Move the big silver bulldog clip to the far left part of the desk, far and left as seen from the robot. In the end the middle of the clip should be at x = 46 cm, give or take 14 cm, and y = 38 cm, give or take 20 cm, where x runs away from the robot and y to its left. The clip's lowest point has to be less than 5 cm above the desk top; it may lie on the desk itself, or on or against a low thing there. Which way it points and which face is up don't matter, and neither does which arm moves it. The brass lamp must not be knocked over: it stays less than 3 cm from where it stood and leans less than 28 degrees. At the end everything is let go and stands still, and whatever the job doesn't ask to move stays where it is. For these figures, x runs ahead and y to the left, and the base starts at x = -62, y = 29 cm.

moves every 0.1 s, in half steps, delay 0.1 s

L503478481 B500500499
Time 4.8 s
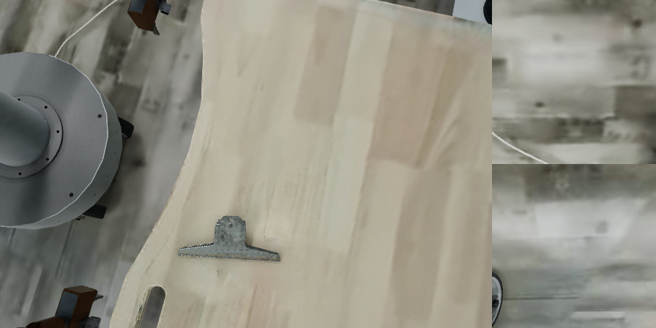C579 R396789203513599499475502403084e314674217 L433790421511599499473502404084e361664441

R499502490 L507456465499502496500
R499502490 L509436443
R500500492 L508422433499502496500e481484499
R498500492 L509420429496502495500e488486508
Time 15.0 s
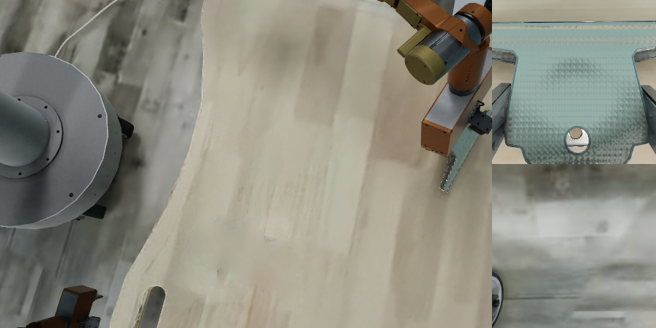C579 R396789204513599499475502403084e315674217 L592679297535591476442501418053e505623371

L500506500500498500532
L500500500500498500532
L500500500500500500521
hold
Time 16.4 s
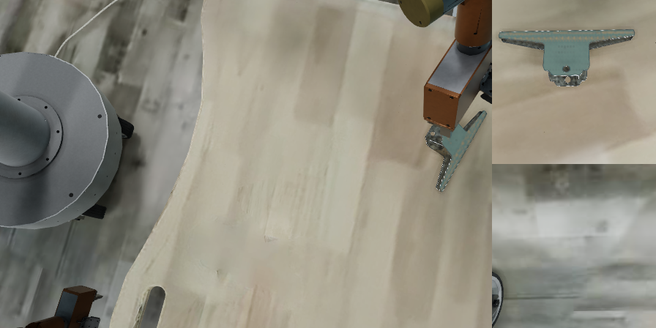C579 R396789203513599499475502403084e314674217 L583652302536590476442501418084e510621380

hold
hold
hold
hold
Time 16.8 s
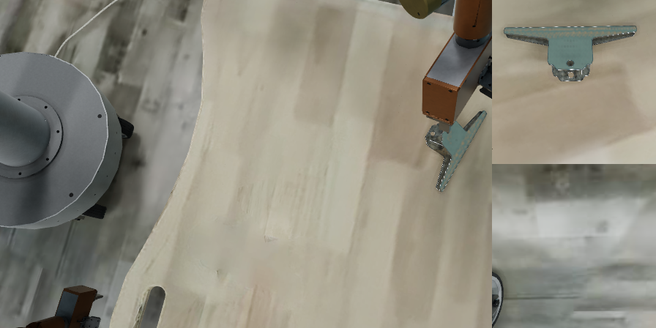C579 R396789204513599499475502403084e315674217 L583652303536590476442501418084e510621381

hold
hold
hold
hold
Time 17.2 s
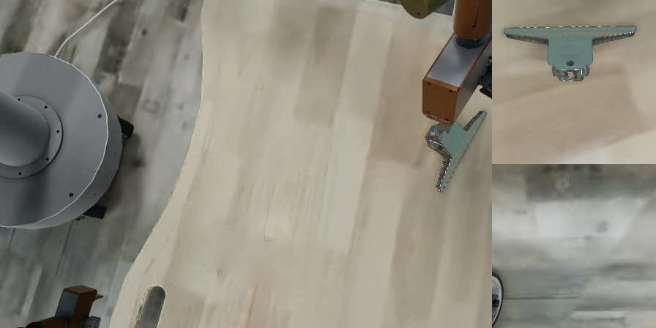C579 R396789204513599499475502403084e315674217 L583652303536590476442501418084e510621381

hold
hold
hold
hold
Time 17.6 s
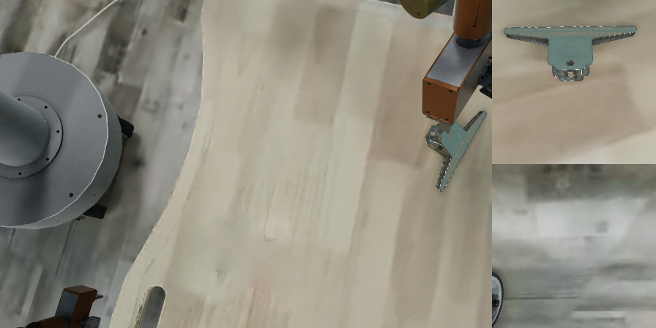C579 R396789204513599499475502403084e315674217 L583652303536590476442501418084e510621381

hold
hold
hold
hold
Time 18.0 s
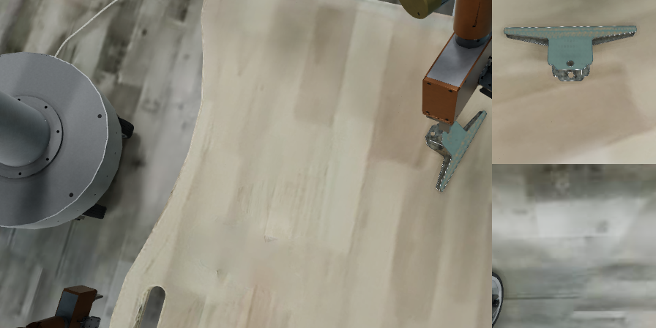C579 R396789204513599499475502403084e315674217 L583652303536590476442501418084e510621381

done
